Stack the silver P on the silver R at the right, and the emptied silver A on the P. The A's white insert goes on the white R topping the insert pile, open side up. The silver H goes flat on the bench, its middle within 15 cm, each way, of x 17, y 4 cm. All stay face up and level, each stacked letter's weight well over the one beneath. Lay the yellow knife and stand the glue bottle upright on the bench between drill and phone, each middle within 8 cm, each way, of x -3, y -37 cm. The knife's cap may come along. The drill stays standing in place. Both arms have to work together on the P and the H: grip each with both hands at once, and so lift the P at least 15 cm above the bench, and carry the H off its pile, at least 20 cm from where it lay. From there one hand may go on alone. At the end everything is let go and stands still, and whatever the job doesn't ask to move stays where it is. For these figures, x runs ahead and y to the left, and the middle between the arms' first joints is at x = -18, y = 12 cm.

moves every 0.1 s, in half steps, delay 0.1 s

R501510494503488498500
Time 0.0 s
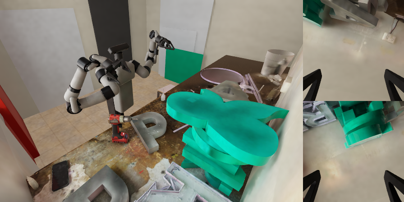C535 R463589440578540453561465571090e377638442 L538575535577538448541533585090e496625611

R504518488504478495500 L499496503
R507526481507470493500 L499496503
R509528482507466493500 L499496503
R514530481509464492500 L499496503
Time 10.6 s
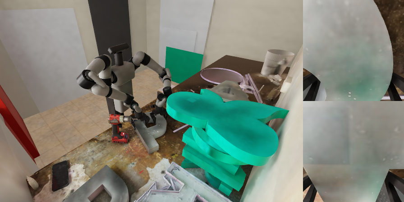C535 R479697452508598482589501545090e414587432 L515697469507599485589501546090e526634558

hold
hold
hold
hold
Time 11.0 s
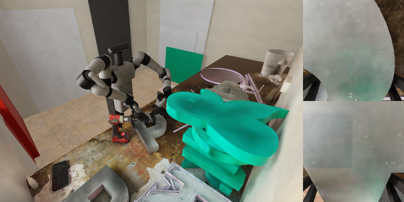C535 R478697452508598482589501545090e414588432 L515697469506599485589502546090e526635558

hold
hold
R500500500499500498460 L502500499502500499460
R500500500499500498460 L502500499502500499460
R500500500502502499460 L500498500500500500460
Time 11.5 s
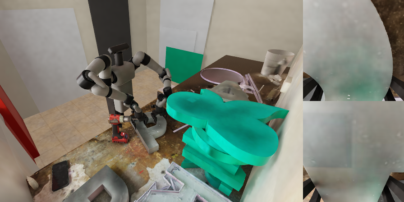C535 R478697452508598481589502546072e414588432 L516697469507599485589501546074e526635558

R501500502502500499460 L497498499500502500460
R500500500502500499460 L497500499500502500460
R502500499500500500460 L497500499500500500460
hold
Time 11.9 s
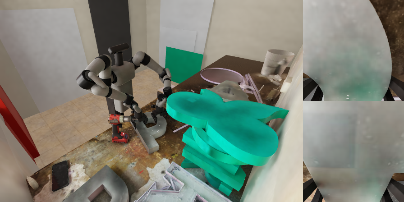C535 R478697452507598481589502545070e413587432 L516697469507599485589501546073e526634557

hold
R503484501 L502484499
R504468499 L503468501
R507452500 L509452499
R515442497 L511442495
R521438495 L517436493
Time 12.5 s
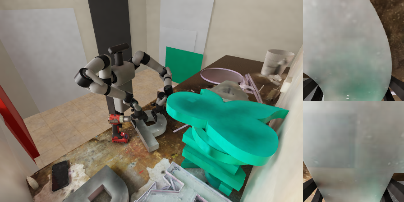C535 R478692452506598482589502545070e411585433 L516692469506599486589501546073e527630557

R524434493 L522432493
R526432492499498498490 L524432493
R526434492 L527434494
R527434494 L525434495499498498490
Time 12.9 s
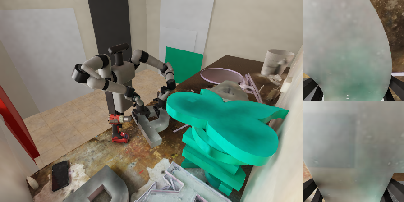C535 R482679451507598482589502546070e407580436 L520680469506599486589501546073e528621557

R527436494 L525434495
R527434494 L525434495
R527434494497498499490 L524434493
R522434493 L520434494
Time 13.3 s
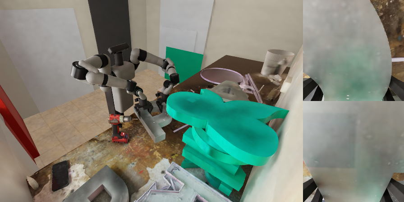C535 R487667451507598483589502546070e405577438 L525668468506599486588501547073e529612556

R518436495 L516436494499498498490
R511444495 L509444496
R508450497 L507450496e491450497
R505470497 L502470496e493464497
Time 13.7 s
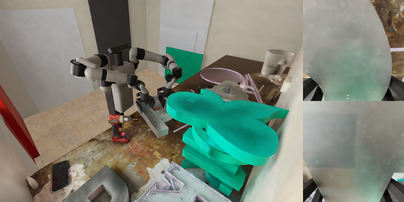C535 R490656450507598483588502547070e404574439 L528656468507599486588501547073e528604555

R503486498 L499484496
hold
hold
hold
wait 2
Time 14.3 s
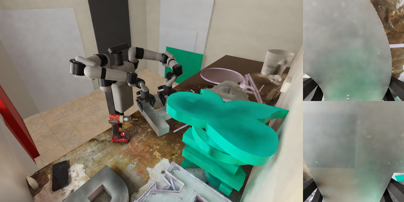C535 R491654450508598482589501547070e403573440 L529653467508599486588500547073e527600554

hold
hold
L500500500498500501518
L500500500498500501518
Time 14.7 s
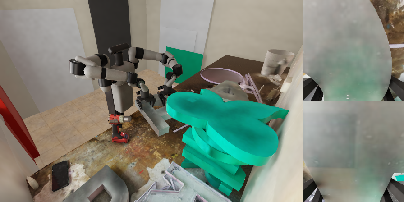C535 R491654449508598482588501547070e403573440 L528653467507599486588500547073e527600554

L500502500500500500516
hold
L504500502
L504500502
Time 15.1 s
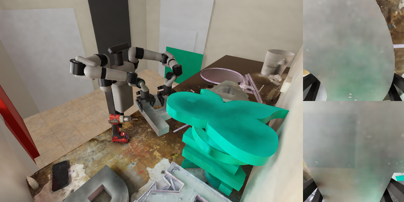C535 R491654450508598482588502547070e403573440 L528653467507599485588501547089e527599554

hold
L503492501
L501482502
L501458502
L505442504
L517436508499496496500
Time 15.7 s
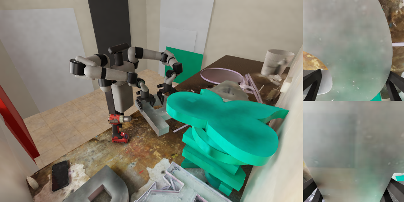C535 R491654450508598482588502547070e403573440 L527648466505599484588503548089e526596554

L525440512499492496500
L549460520499484491500e485460520
L566476523497480488500e489474527
L572486524493478490500
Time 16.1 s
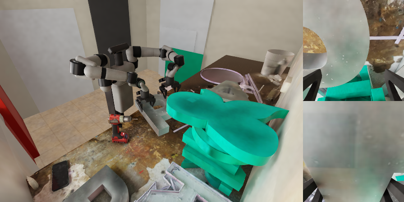C535 R491654450508598482588502547070e403573440 L533638469511598484585499553089e524589556

L572490524493476490500
R500484486500504500490 L572494524493474490500
R502470470500510500490 L569496524493476493500
R502454453499514498490 L569496524493478493500
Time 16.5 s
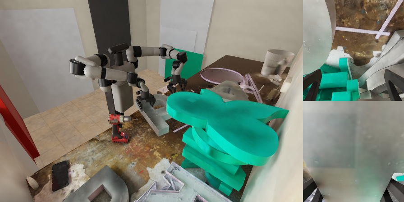C535 R491652448507598483589502545070e403573440 L547636473521596483574496567089e523588562

R499450445499516498490 L569496524492478491500
R494452444500516500490 L570498525492478491500
R491454443500516500490 L568498526494478492500
R487458441499516498490 L567498525493478493500
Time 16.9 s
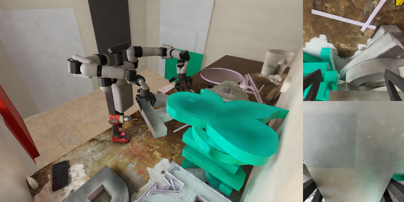C535 R491643438505598482593502536070e400572442 L561635478531593482563494577089e523589566

R484460441499516498490 L570496525493480493500
R479464440500514500490 L568498526493480493500
R476466439500514500490 L566500526493482493500e509524511
R471470440500514500490 L559498523494484494500e510526508
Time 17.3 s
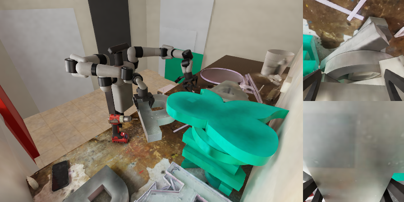C535 R487636426503598481597502526070e396572443 L574634482539590481552495585089e524591568

R467474440500512500490 L557506527497484495500
R463480441500510500490 L554506526498486494500
R461486442500512500490 L552500523496486493500
R457492442500512500490 L547496519494488494500
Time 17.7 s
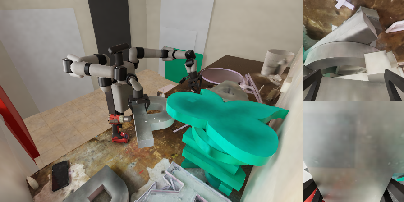C535 R481631414502598481598502518070e393572444 L585634486544588483543496590089e525595569

R455494444500510500490 L542498520495490496500
R453496445500508500490 L539500519497490495500
R452498443500508500490 L537500516497490495500
R449502445500508500490 L533500514495490496500
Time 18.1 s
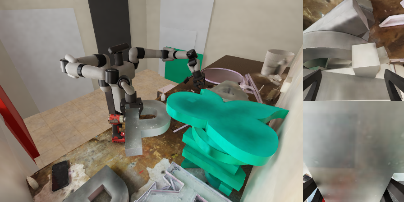C535 R472631403500598481599502512070e389573445 L593633490549586484536497593089e526596569

R449506445500508500490 L532500512495490496500
R448510448500508500490 L528500510495492496500e506518498
R452510450499508498490 L529500512496492498500e506518498
R450512451499508498490 L525504512499492498500
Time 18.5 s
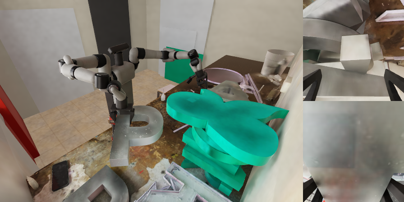C535 R462632392498598481600503507070e387574445 L600632492553583484529499596089e526598570

R450514451499508498490 L524504510499494498500
R452518453501508497490 L519500507498494497500
R452520453501508497490e488512493 L515500504
R453522455499508498490e490512492 L507502503
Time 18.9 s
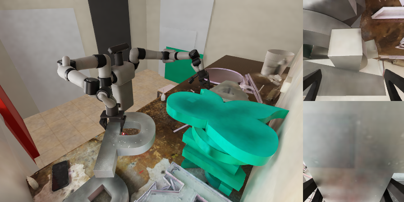C535 R452635383498598481600503501070e385576445 L604632495555582487525499597089e527599569

R447532456500510500490
R446538459503512501490
R448532455502514499490
R455528455500514500490
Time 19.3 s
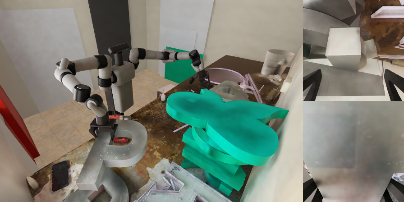C535 R442641374496598481600503494070e384577444 L605632495555582487524499597089e527599569

R457530454500514500490
R463534452499516498490
R467538455501518497490
R474540455501520497490
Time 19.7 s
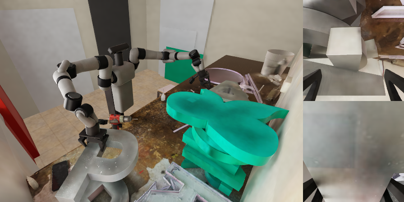C535 R432647364494598482598503482070e386579441 L605632495555582486524500597089e527599569

R475540452499524498490
R482542455499524498490
R485544457500522500490
R490542461499522498490
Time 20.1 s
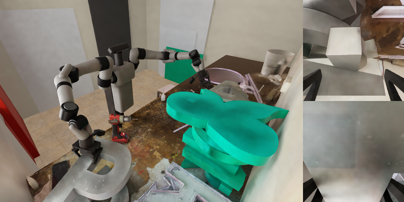C535 R426655355490598483594503466070e390583437 L605632495555582486524500597089e527599569

R495540465499522498490e517528474
R499538467501520497490e515528476
R494542473503520501490
R484546480502520503490
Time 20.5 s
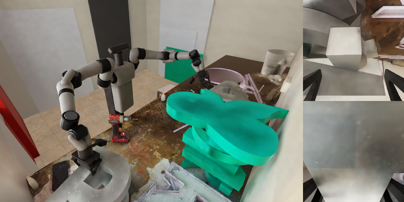C535 R426662347490598483588500453070e395588432 L605632495555582486524500597089e527599569

R495540479501516502490
R505530479501514497490
R507530481501514497490
R503532486500512500490
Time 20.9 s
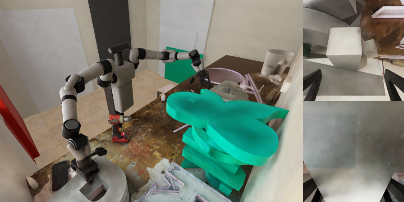C535 R424670343487598485582502443070e399592428 L605632495555582486524500597089e527599569

R501528487500510500490
R503518493
R501514494
R500514493500504500490
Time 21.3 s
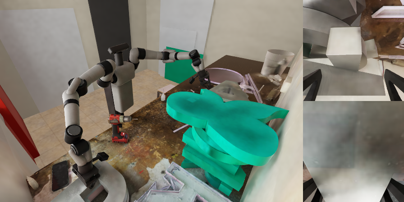C535 R424675341487598487579502439070e402596426 L605632495555582486524500597089e527599569

R500514493
R501510494
R502508496497502499490
R502508496
